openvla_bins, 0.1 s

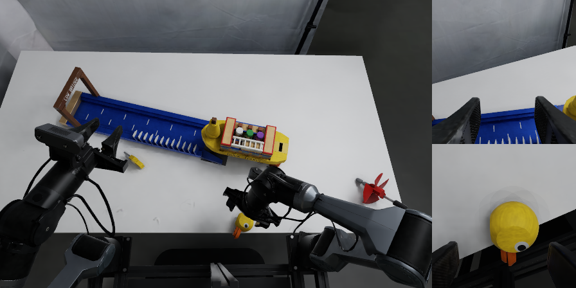R 85 201 750, -14 53 84, 86 48 -16, 74. L -232 -33 551, 27 -70 66, 94 34 -3, 46. Camera 851, 2 -38 -92

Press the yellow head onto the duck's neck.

129 129 128 128 128 126 192 128 128 128 128 128 128 117
